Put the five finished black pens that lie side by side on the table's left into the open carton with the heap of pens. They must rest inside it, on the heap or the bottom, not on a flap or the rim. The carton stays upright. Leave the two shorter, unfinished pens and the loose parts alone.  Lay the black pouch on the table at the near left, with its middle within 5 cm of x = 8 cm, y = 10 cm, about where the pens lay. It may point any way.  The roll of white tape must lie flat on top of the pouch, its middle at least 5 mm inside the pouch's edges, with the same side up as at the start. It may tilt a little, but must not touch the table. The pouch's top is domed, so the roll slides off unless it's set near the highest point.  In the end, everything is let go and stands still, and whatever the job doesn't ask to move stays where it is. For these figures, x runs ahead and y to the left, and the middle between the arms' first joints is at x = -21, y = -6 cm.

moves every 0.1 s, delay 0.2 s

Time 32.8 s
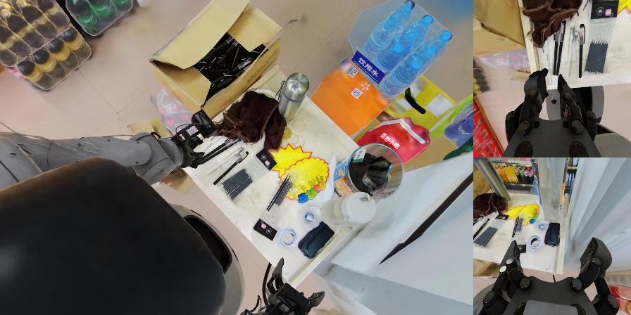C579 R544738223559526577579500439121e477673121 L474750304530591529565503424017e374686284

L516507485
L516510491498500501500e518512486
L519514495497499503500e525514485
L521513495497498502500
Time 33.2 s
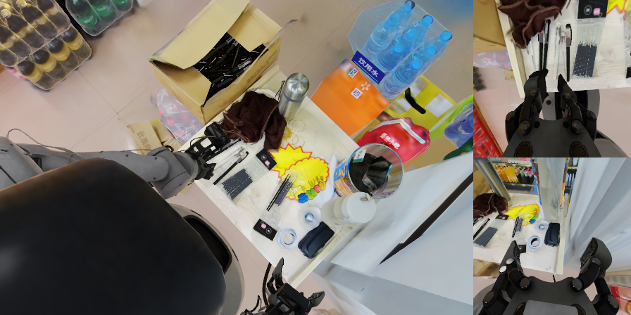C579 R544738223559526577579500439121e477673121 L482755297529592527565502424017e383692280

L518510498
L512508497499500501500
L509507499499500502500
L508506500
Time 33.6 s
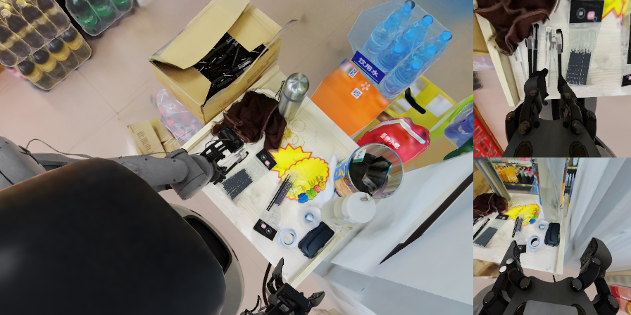C579 R544738223559526577579500439121e477673121 L489759295527593525566501425017e391696276

L507505500499500501500
L506505500e508503494
L505504500e507503493
L503504500499499501500
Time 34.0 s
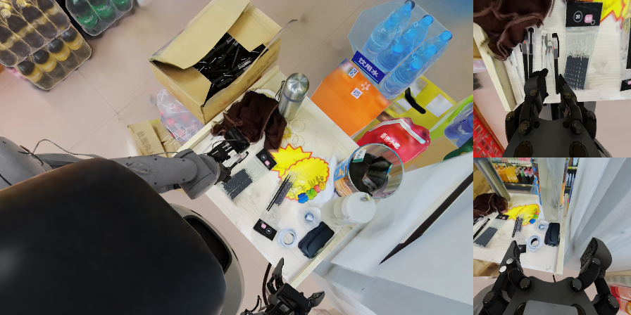C579 R544738223559526577579500439121e477673121 L492761295525594524566502425017e395697276

L503505500
L504504501499500501500
L502502501
hold
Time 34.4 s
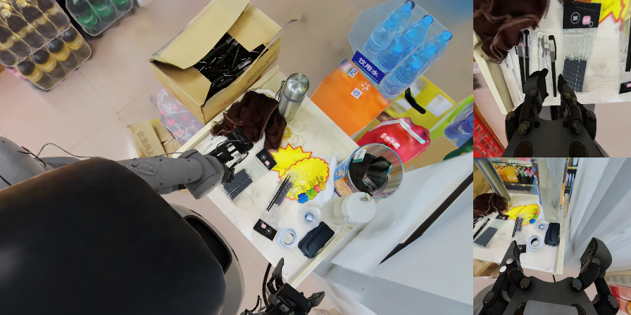C579 R544738223559526577579500439121e477673121 L494763295524594523566502425017e397698275

hold
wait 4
L500502500
L500505500
L500506501
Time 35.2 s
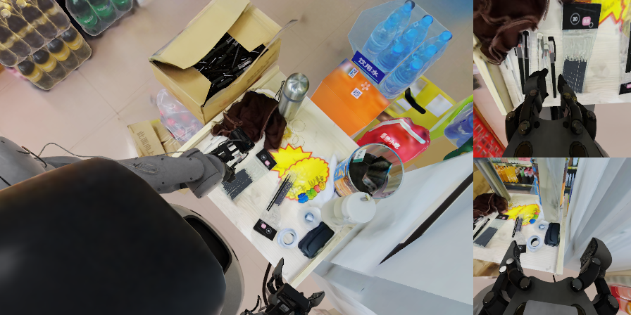C579 R544738223559526577579500439121e477673121 L494763295524594523566502425017e398698275

L500506500
L500506500
L499506500
L499504500
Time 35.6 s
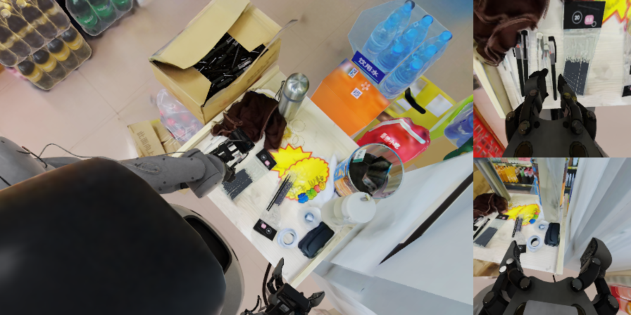C579 R544738223559526577579500439121e477673121 L494766296524594523566502425017e398698274

L499504499
L500506499
L499507499
L499507499
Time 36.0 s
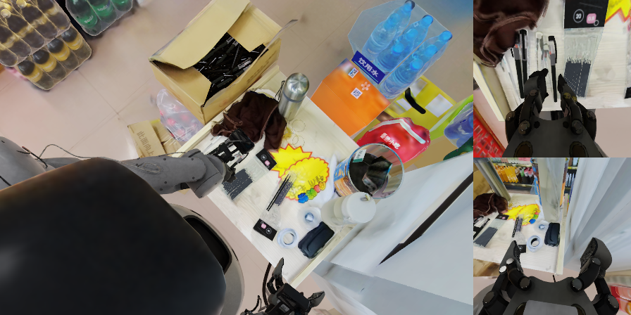C579 R544738223559526577579500439121e477673121 L494768296524594523566502425017e399698274

L499506499
L499506499
L499505500
L499504500
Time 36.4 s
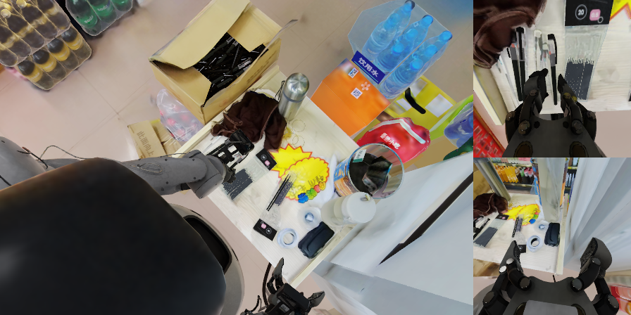C579 R544738223559526577579500439121e477673121 L494770296524594523566502425017e399698274

L501502499500500500492
L501501497500500500492
L501500498500500500487
L501500499500500500492
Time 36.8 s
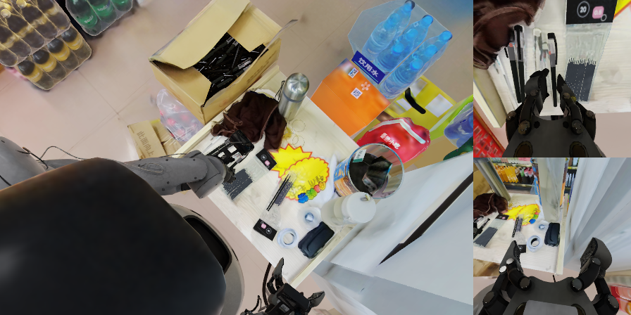C579 R544738223559526577579500439121e477673121 L494771295524594523566501425009e399698273

L500500499500500500493
L500500499500500500493
L500500499500500500494
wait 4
L493489493
L486478487
L475469489
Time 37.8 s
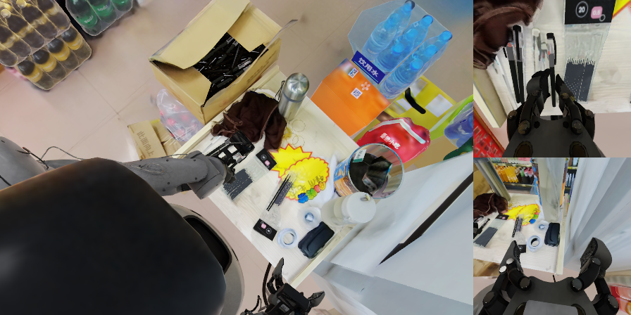C579 R544738223559526577579500439121e477673121 L493769294523594523567502425008e397698273

L465464494
L465471506
L470480515e470488501
L471484519e473488501
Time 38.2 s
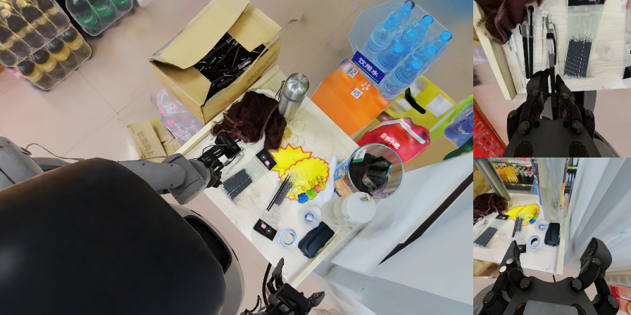C579 R544738223559526577579500439121e477673121 L482756292524594522566501425008e386694274

L481490512
L481491515501500501494
L477488519
L474486524
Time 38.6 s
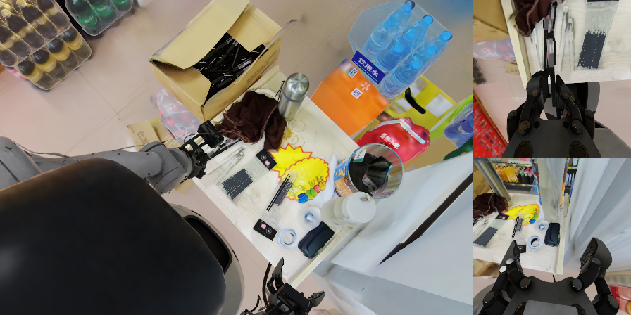C579 R544738223559526577579500439121e477673121 L473752297524595522566501425008e376690276

L483491517
L485492520502501500494
L482491525501502500494e483482515
L479490532501502500494e481479517
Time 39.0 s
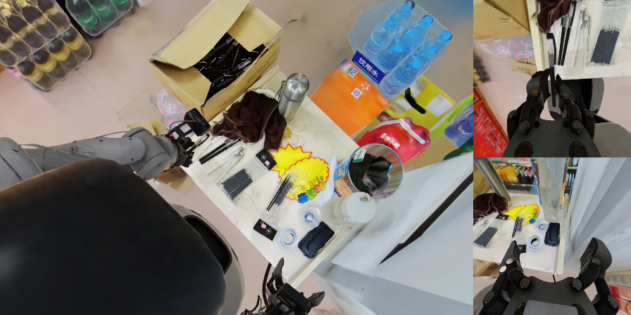C579 R544738223559526577579500439121e477673121 L464748305523595523565502424008e369684279

L486493523
L488494523501502500494
L486493527501503500494
L482492536502502501494
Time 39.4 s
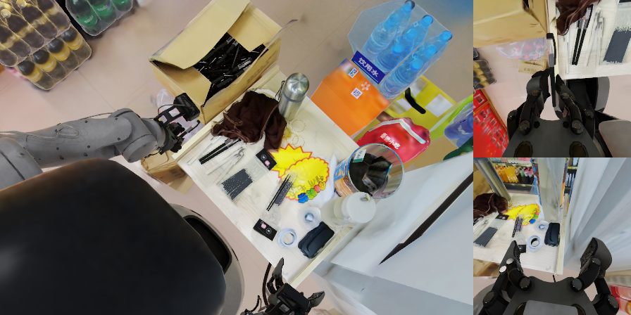C579 R544738223559526577579500439121e477673121 L458745314525595521562501422008e364678284

L487496524
L495496527501502500494
L499496531500505500494
L500493542502504500494
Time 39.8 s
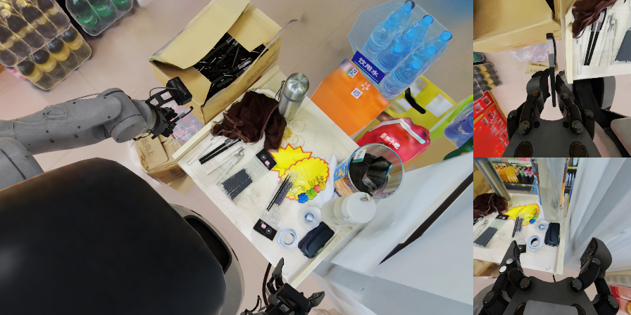C579 R544738223559526577579500439121e477673121 L453743324525595520559502419008e361674287

L500494528
L509496524502502500494
L518498526501504500494
L522497532501505499494
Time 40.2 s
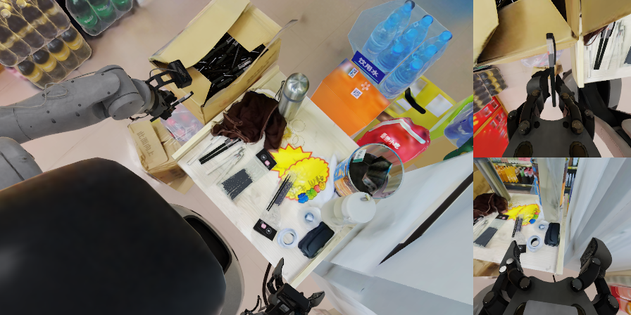C579 R544738223559526577579500439121e477673121 L454741336525594521555504416008e364674293

L515497521500503499494
L517498519500502500494e517501518
L523500522500504500494e523502521
L526498528501505500494
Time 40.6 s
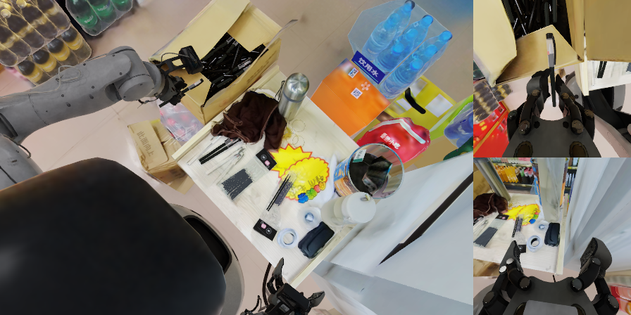C579 R544738223559526577579500439121e477673121 L461741345527594519550503414008e372676300

L518498518
L519498518501503500494
L523499522500504500494
L527497527500504499494
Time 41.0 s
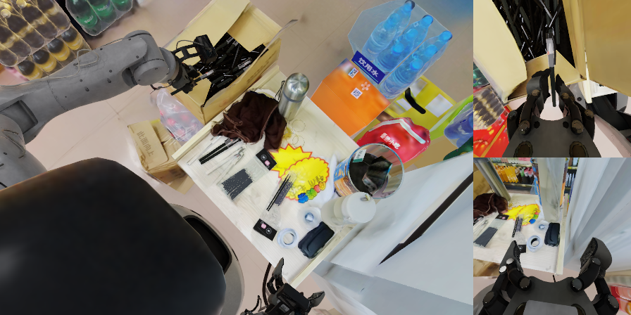C579 R544738223559526577579500439121e477673121 L469741354527594519545505411008e381677306

L518498519
L518498518501502500494
L523500522500504500494e528495516
L528498526500505500494e533493518
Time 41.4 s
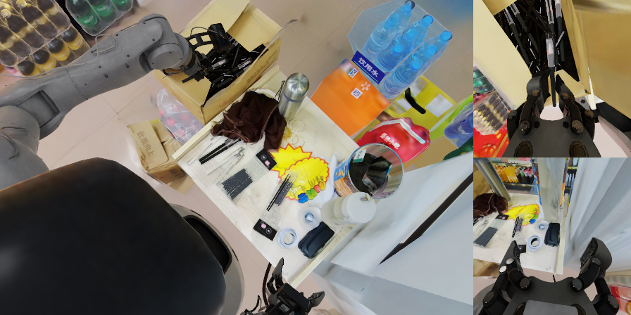C579 R544738223559526577579500439121e477673121 L478741362528594517541505409007e391678311

L518497519501503500494
L515508512
L512520509500502500494
L511521506
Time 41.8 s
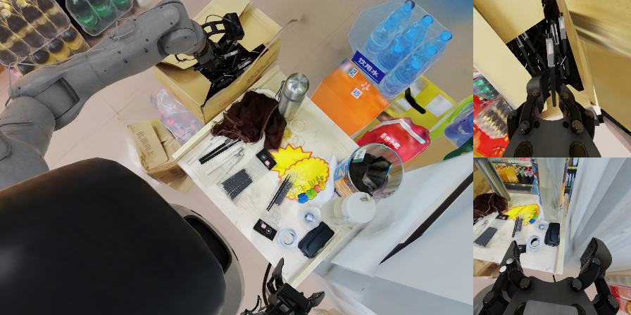C579 R544738223559526577579500439121e477673121 L486742370529594517536505407007e401677316

L510515506
L507509504500501499494
L504508501
L501509501
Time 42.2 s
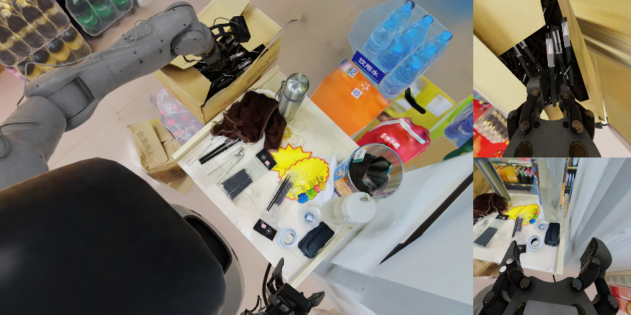C579 R544738223559526577579500439121e477673121 L489749372530594516534505406007e407678316

L501509499
L501507500
L502506500
L502505500
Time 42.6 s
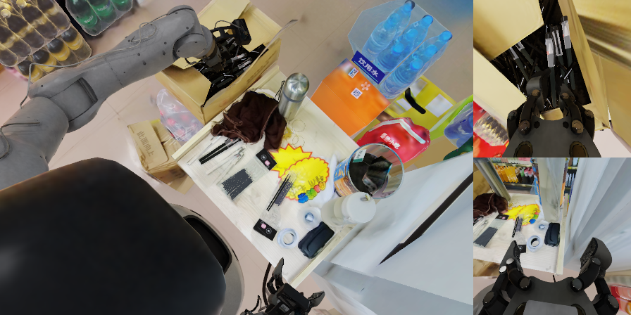C579 R544738223559526577579500439121e477673121 L489752372530594516534505406007e408678315

L502505499
L501506499
L501504500
hold
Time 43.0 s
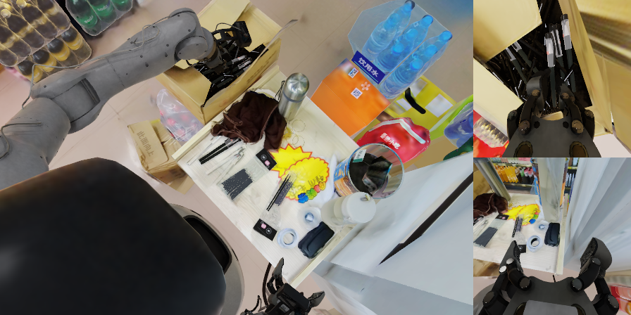C579 R544738223559526577579500439121e477673121 L490755372530594516534505406007e409679315

hold
hold
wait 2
L500500500500500500514
L500500500500500500511
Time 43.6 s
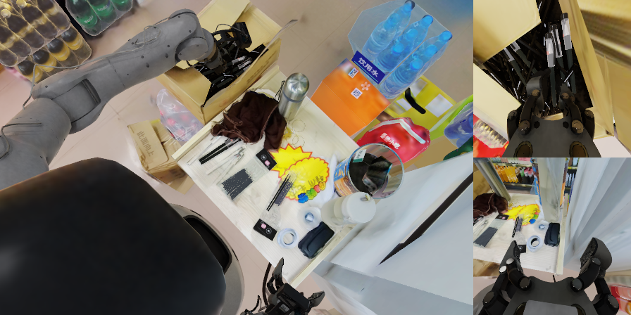C579 R544738223559526577579500439121e477673121 L490755372530594516534505406007e409679315

L500500500500500500508
hold
hold
hold
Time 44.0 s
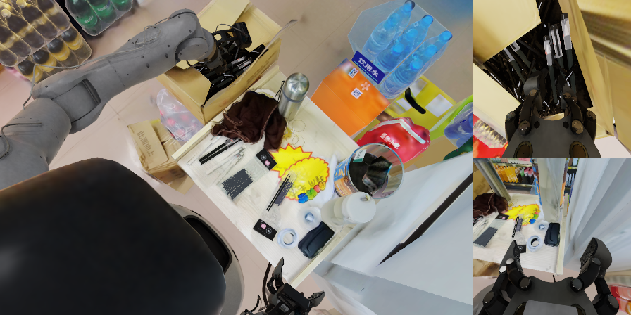C579 R544738223559526577579500439121e477673121 L490755372530594516534505406017e409678315

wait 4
L498485500
L496471500
L486463490
L476465476501498500500
L471481471500498499500
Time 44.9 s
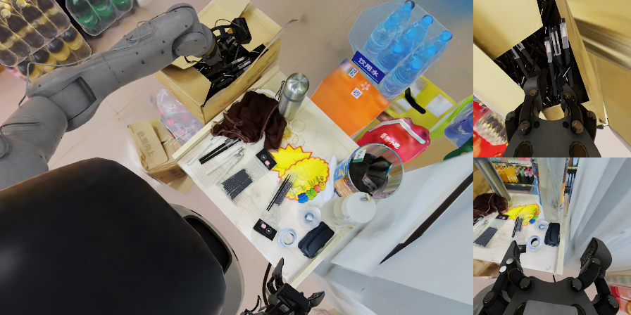C579 R544738223559526577579500439121e477673121 L488745370530594516534505406017e403678315

L472494472500498498500
L471501474500496499500
L482500482
L481501482500498499500
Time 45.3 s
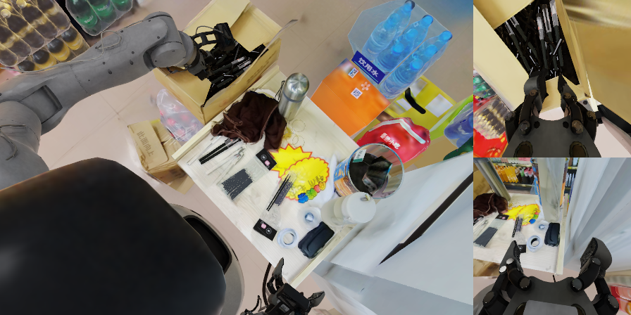C579 R544738223559526577579500439121e477673121 L477740359531593518539504408017e387676311

L477500478500496498500
L472502473499496499500
L481501482
L480501482500498500500
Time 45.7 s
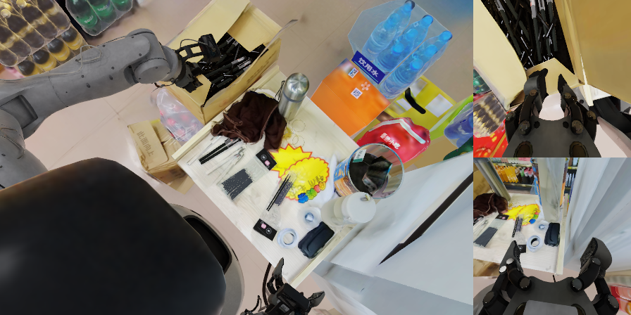C579 R544738223559526577579500439121e477673121 L469740350532593519543503410017e376674306

L477500478501497498500
L472502472500497499500
L480502481
L485503479499498499500
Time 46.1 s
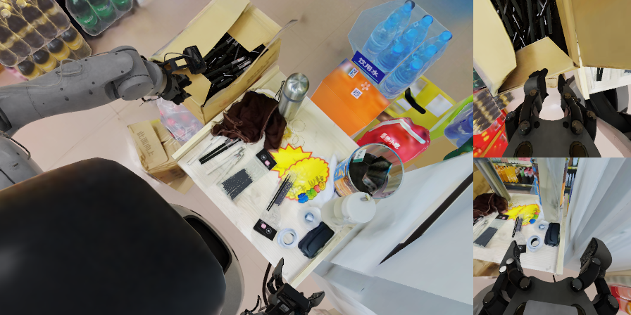C579 R544738223559526577579500439121e477673121 L461740342533592521547503412017e366670301

L485503473500496498500e482496478
L482505465499496499500e481495475
L489503476
L498505477
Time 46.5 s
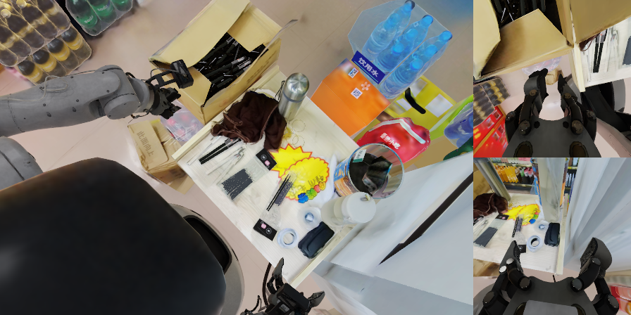C579 R544738223559526577579500439121e477673121 L455742332534591522551502414017e360667294

L506507472501499500500
L509510461499499499500
L506506473
L510506477
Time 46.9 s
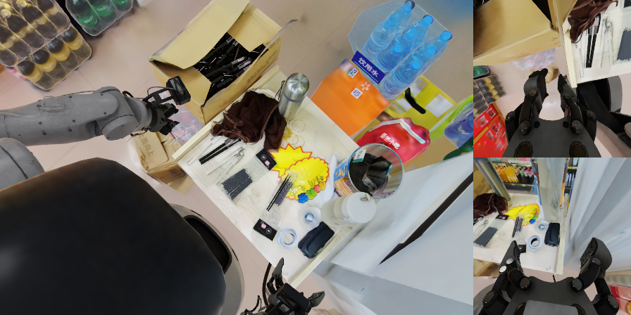C579 R544738223559526577579500439121e477673121 L456744322534591524553502415017e358668290

L516508475
L521509467
L514506478
L516508481e514518490
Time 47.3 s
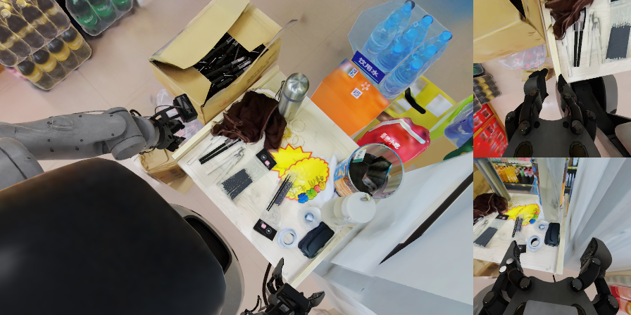C579 R544738223559526577579500439121e477673121 L461748312534591524553502415017e361674286

L521512481500499501500e521524488
L526515475
L517509484
L516511499498500502500
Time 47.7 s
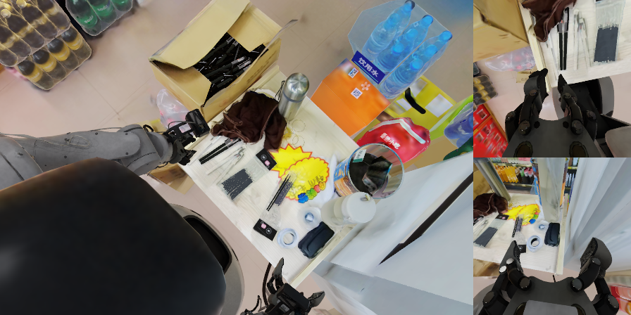C579 R544738223559526577579500439121e477673121 L469752304534591524554502416017e368682283

L519515509498500504500
L521514510
L517511508499500502500
L511508505
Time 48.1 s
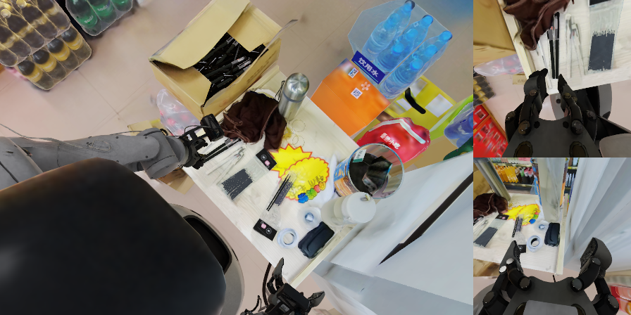C579 R544738223559526577579500439121e477673121 L477758305531593521553502415017e377688283

L509506506499500501500
L506507506
L506505506
L505504504499499501500
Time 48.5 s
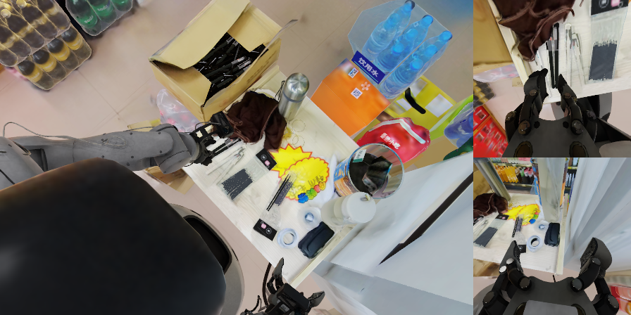C579 R544738223559526577579500439121e477673121 L480761308529594520553502415017e382690285

L504503503
L503503503
L503503503499500501500
L504503503
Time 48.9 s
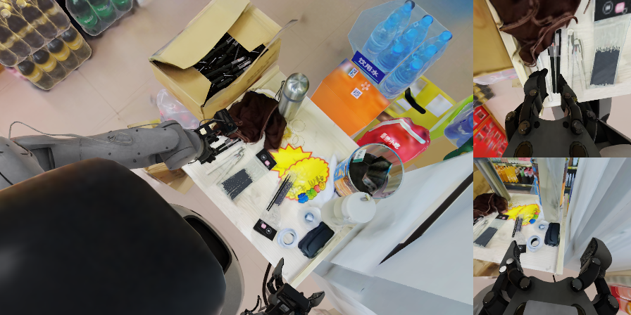C579 R544738223559526577579500439121e477673121 L482762309528594520554502416017e385691285

L503503502
hold
hold
hold
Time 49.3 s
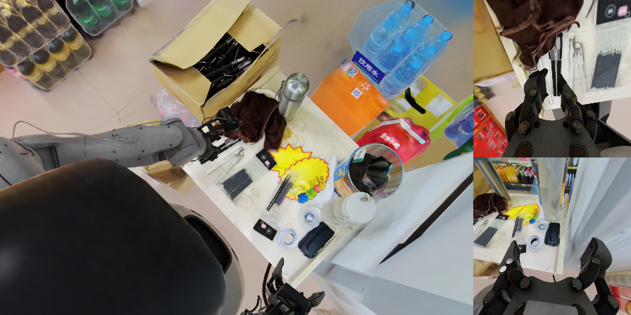C579 R544738223559526577579500439121e477673121 L483763310527594519554501416017e387692286

hold
L500502500
L499504500
L499506501
L499507500
L498507500500501501500
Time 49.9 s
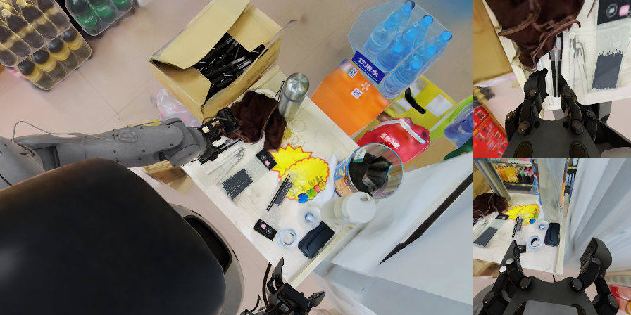C579 R544738223559526577579500439121e477673121 L483764311528594519554501416017e387692286

L499506500
L500506501
L500506501
L499505501
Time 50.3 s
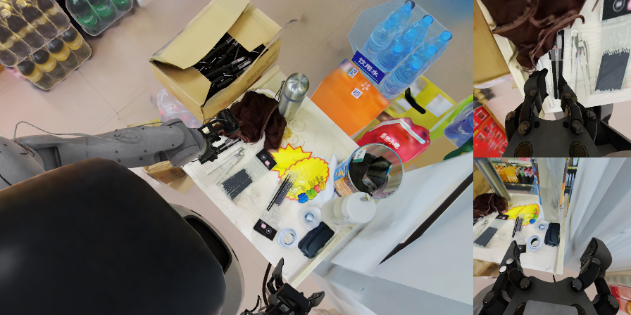C579 R544738223559526577579500439121e477673121 L483767311527594519553502415017e387692285

L499504500
L500505500
L500506500
L499506500
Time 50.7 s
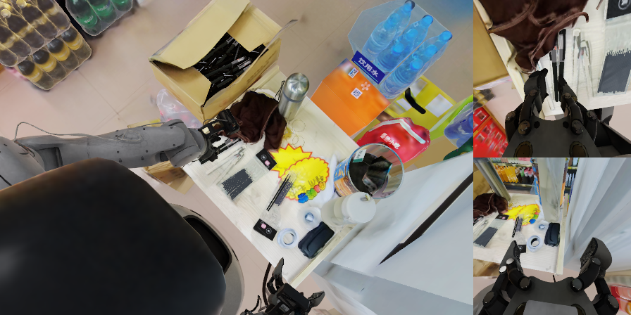C579 R544738223559526577579500439121e477673121 L483769311527594519553502415017e388693285

L500504500
L500503499
L501502498500500500494
L501501498500500500494
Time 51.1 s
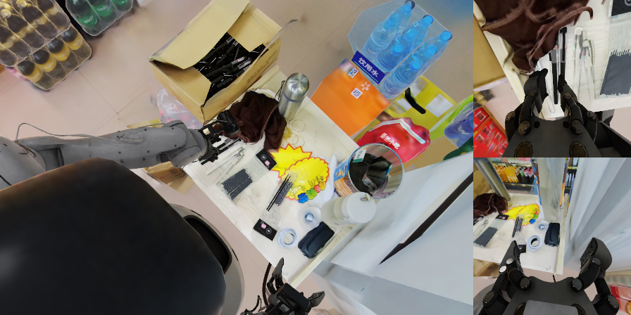C579 R544738223559526577579500439121e477673121 L483771311527594519553502415017e388693285

L501500499500500500493
L501500499
L500500499500500500490
L499500500500500500492
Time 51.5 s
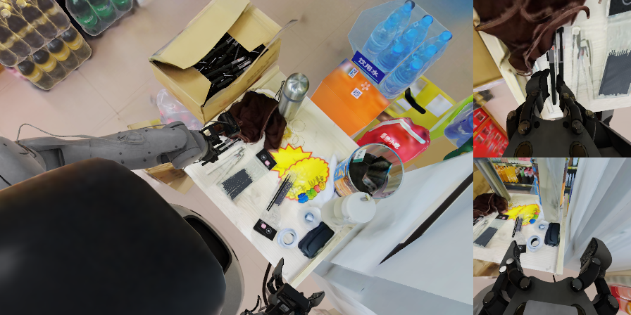C579 R544738223559526577579500439121e477673121 L484771310527594519553501415008e388693284

L499500500500500500494
L499500500500500500494
L499500500500500500494
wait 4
L493500496
L487499491
L483499489
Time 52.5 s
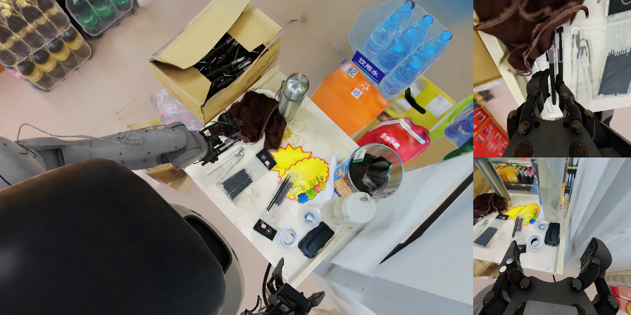C579 R544738223559526577579500439121e477673121 L483771309528594519552501415008e387693284

L483498489
L481487489
L480476488
L478463490500495500494
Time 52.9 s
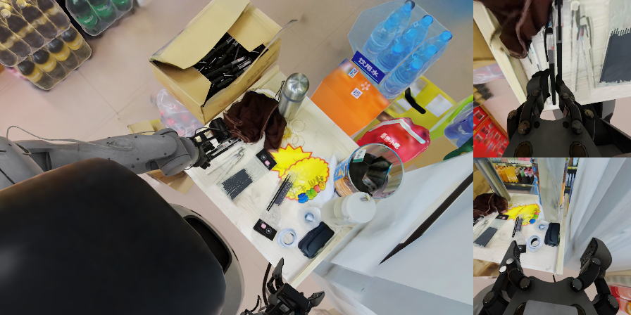C579 R544738223559526577579500439121e477673121 L475769304527594518553501415008e380690282

L475455493499491500494
L474457507499491499494
L472462520499491498494e473479498
L475475529500495499494e478481501
